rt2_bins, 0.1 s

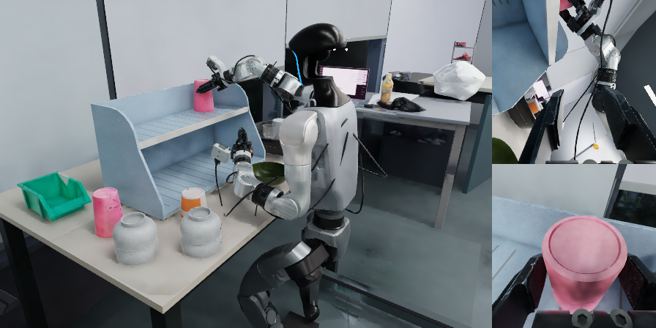R 505 -122 284, 88 23 -40, 26 -97 1, 64. L 256 2 182, 52 -73 45, -44 23 87, 36. Camera -343 922 528, 49 -78 -37, -85 -53 0

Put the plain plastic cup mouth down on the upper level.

0 128 128 129 127 128 128 101 128 128 128 128 128 128 145
